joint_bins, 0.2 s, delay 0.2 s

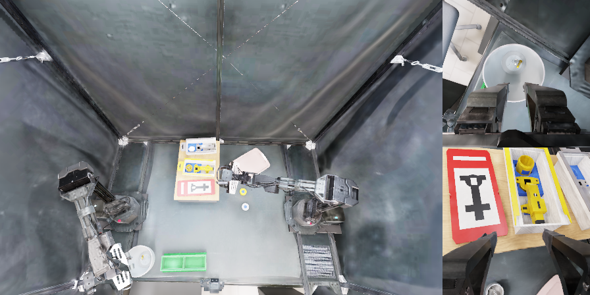R joints -17 -1 32 -17 4 0, 157 -8 161, 27 76 -59, 96 -16 24, 53. L joints -62 -17 30 1 78 87, -226 350 173, 2 1 -100, 87 50 2, 19. Camera -164 1 1135, 44 -2 -90, 1 -100 3

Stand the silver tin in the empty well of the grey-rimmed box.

122 129 139 97 113 156 219 128 128 128 128 128 128 83
